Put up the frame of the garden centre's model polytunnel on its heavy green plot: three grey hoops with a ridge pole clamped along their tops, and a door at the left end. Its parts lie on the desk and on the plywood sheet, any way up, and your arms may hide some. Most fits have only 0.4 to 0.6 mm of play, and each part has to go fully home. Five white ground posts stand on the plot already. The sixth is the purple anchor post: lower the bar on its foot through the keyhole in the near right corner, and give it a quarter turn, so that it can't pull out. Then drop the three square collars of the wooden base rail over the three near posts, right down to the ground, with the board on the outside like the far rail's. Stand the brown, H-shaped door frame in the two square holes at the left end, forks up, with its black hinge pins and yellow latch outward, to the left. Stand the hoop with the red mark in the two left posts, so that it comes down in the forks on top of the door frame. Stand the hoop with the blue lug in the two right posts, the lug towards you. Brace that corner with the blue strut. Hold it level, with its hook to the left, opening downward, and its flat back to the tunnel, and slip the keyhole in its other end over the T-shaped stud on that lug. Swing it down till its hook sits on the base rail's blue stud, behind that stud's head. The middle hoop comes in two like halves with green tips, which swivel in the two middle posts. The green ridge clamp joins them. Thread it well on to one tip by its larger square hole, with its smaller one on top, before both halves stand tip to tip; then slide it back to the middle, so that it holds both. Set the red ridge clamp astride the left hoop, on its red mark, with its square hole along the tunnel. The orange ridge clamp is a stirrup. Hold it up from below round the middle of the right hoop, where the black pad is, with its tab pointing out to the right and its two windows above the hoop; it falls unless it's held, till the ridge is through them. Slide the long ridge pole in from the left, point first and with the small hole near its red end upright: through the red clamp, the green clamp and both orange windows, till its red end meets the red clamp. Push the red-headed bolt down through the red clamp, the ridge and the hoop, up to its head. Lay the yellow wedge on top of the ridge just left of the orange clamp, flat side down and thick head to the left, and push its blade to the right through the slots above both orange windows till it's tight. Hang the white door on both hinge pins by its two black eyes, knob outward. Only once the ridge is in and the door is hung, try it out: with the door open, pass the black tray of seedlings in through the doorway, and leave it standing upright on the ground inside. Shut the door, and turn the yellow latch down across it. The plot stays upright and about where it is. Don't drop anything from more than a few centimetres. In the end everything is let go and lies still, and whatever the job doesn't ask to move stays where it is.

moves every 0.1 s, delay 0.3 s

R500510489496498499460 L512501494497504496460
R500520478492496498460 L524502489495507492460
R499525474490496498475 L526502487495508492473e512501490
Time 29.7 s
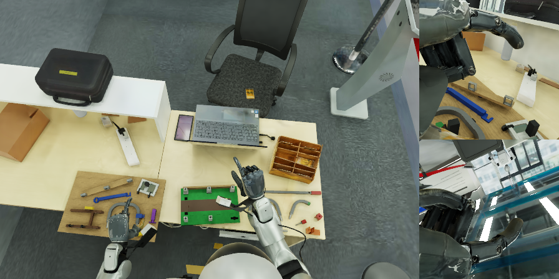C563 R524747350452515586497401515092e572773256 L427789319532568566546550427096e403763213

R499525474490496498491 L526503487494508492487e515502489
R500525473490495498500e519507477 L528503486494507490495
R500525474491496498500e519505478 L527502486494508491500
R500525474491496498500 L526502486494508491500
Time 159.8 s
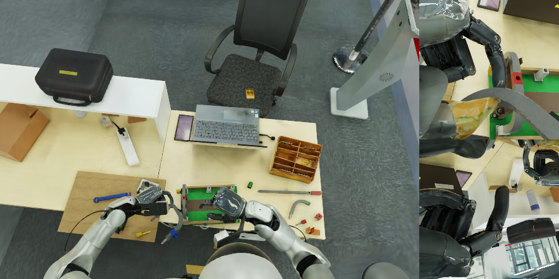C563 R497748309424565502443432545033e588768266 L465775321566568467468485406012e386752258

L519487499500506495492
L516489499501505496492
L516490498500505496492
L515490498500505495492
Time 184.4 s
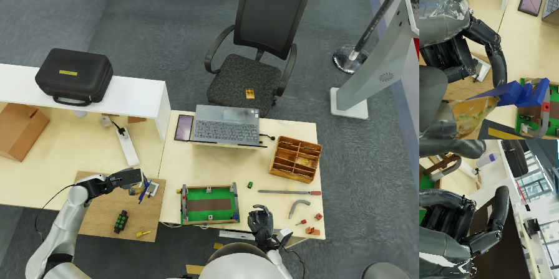C563 R539763312428443539550497587033e582778221 L444748331569560460484459410011e378738264

R497498501 L520487493493496485493
L524487490492496484493e496496496
L524486490491496483493e495494497
L520484492492495484493
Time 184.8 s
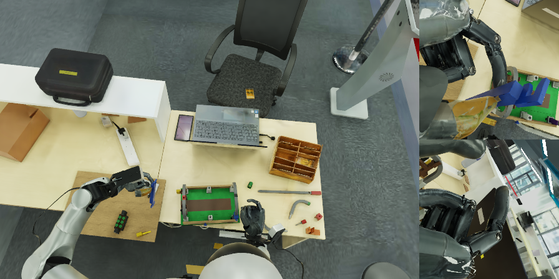C563 R534759316435438544555503584033e571778223 L451742328581543459480455413011e376737263

L522485493493495484493
Re494499498 L524489493492496484493e505508500
Re494499498 L524490494491496483493e506509501
L522493496490496484493
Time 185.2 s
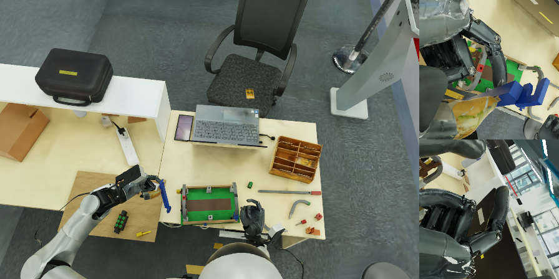C563 R534759316435438544555503584033e571778222 L460736325591517462474451417011e376738262

L522496497490496484493
L522498498489496484493
L522498498489496484493
L523498499489496484493
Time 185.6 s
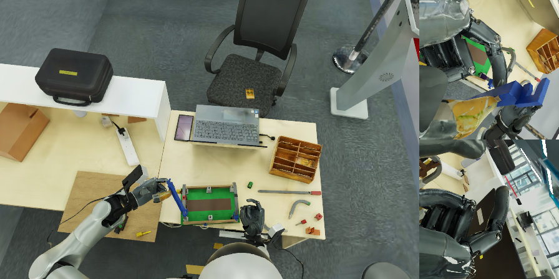C563 R533758316435438544555503584033e569778222 L469732323594490468468447422011e380743262

L523498499489496483493
L524501499489496483493
L525504500489496484493
L527512503489496484493e548535484
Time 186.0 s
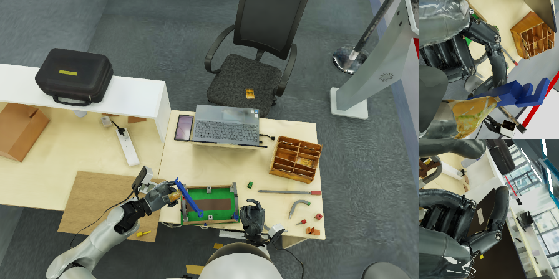C563 R533758316435438544555503584033e569778222 L478731323591465477460443428011e389753261

L529519506490496484493e555534480
L521514503492497488493
L520514503493497489493
L523520507493496488493
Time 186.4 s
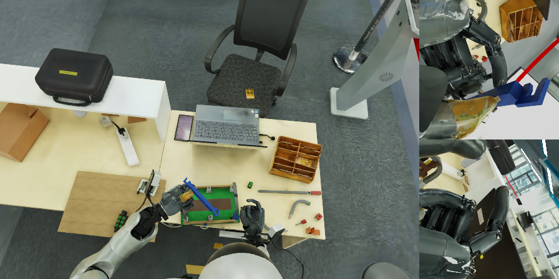C563 R533758316435438544555503584033e569778222 L488735324582444489452443433011e403764257

L522518504493498490493
L521516505494498489493e540510486
L522517506494497488493e544509485
L523517504492497489493
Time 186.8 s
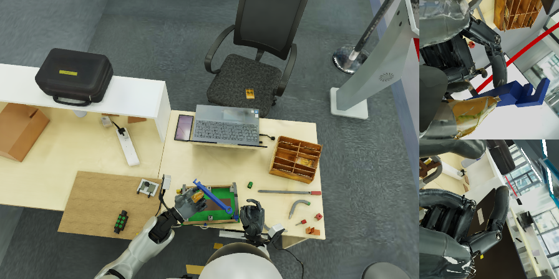C563 R533758316435438544555503584033e569778222 L496742327572431499446445436011e418771253

L513508502496498494493
L510507502497499495493
L510508503497499495493
L512508503497499495493e520500496
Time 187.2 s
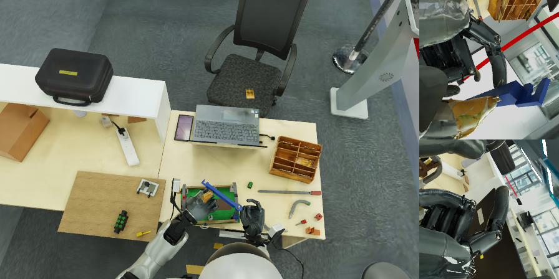C563 R533758316435438544555503584033e569778222 L503748329562422508441447438011e431774249

L510506502497499495493e518500496
L508505501497499496493
L506503501498499497493
L505503501499499497493
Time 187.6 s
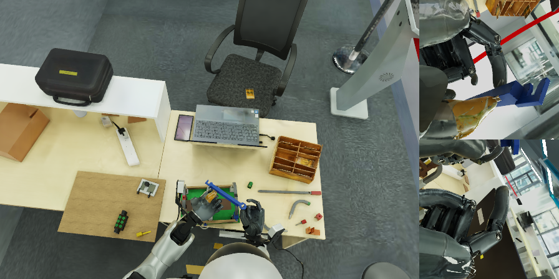C563 R533758316435438544555503584032e569778222 L507752330557418512439449439011e437774248

L505503501499500497493
L506503501498500498493
L506502501499499498493
L504501501
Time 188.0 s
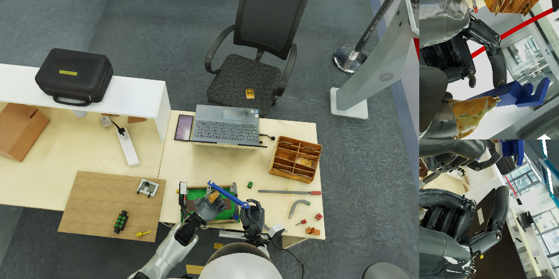C563 R533758316435438544555503584032e569778222 L509754330553416515438450440011e440774247

L502499501
L501498501
hold
hold
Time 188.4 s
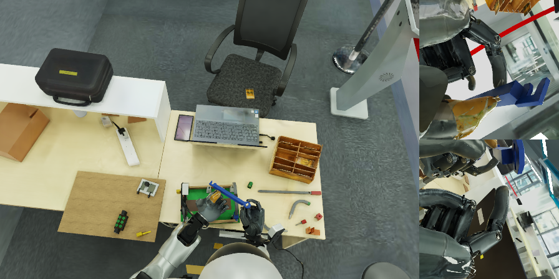C563 R533758316435438544555503584032e569777222 L510755331551416516437450440011e442773247

R495496504
R490493507501500499500
R489491507
R494495504
R491492506
R486488510501500499500
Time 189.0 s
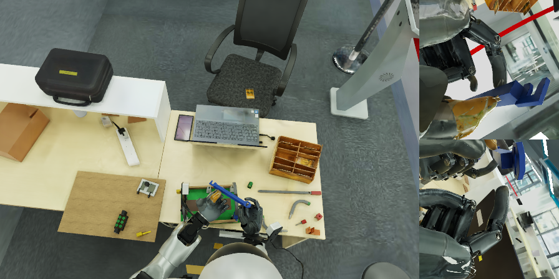C563 R531757317435438544555502584032e568777224 L511754331551416516437451440011e442773248

R490490507
R498495502
R500499500
hold
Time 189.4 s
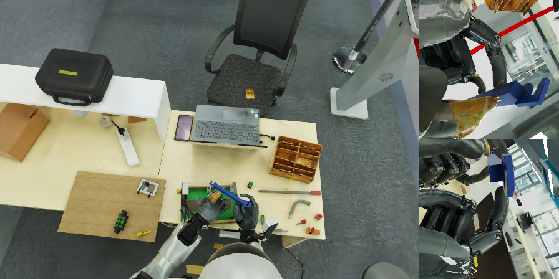C563 R527754320434439544555501584032e565777226 L511754331551415516437451440011e442773248

hold
R500499500500500500470
R500499500500500500470
R500499500501500500490
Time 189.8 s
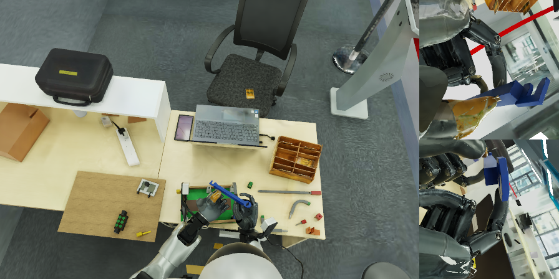C563 R527754320434438544555501584032e565777227 L511754331551415516437451440011e442773248

R500499500501500500490
R500499500500499500490
hold
hold
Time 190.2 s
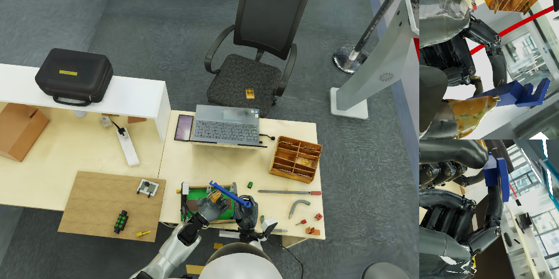C563 R527754320434438544555501584014e565777227 L511754331551415516437451440011e443773248

hold
hold
L500500500500500500522
L500500500500500500522
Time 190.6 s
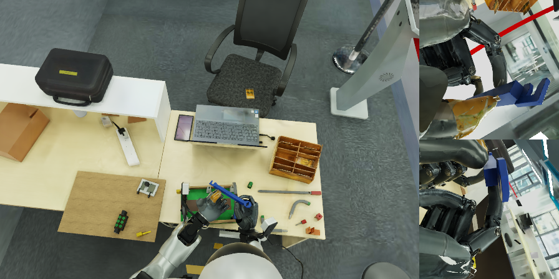C563 R527754320434439543554501584014e565777227 L511754331551415516437451440011e443773248

L500500500500500500513
hold
hold
hold
hold
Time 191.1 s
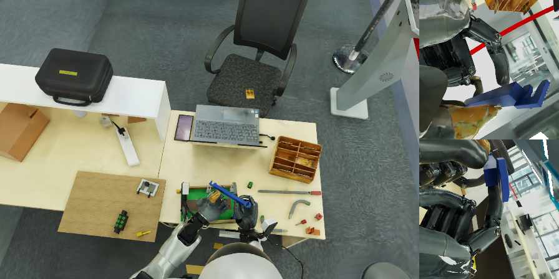C563 R526753320434439543554501584014e565777227 L511754331551415516437451440024e442773248

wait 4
L495508498
L491514497
L490518498
L494511498
L495509498
L495508498
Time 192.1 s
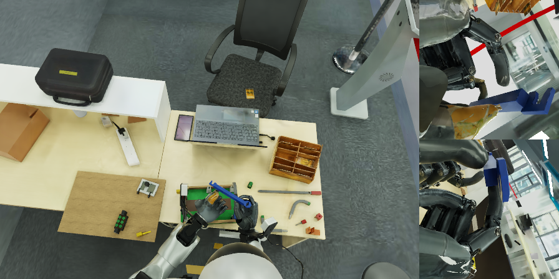C563 R527753320434439543554501584014e565777227 L509757330551415515437451440024e441774247

L494509499
L495508499
L496508499
L496507499
